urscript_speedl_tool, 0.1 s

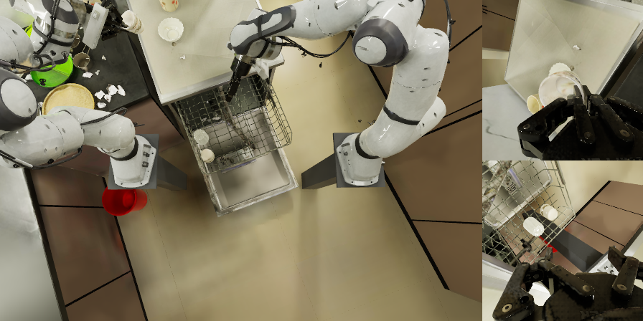R -47 1063 471, -37 72 -58, -5 -64 -77, 88. L -425 902 669, 51 81 29, -54 57 -62, 9. Camera 1129, 0 98 18, 100 0 0

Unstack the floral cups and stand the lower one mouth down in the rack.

speedl(in_tool([-0.014, -0.027, -0.153, -0.35, -0.33, -0.03]), a=5) # right
rq_move(1) # right
speedl(in_tool([0.054, -0.033, 0.054, 0.13, 0.01, -0.06]), a=5) # left
rq_move(255) # left
